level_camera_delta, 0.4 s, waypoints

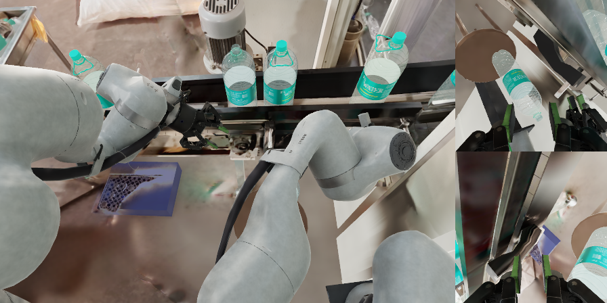R 173 745 442, -28 79 55, 35 61 -71, 30. L -85 712 454, 65 76 0, 62 -52 59, 48. Camera 860, -7 87 49, 100 8 0

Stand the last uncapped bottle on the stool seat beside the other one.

R443418537513477458470 L457402562467473494540
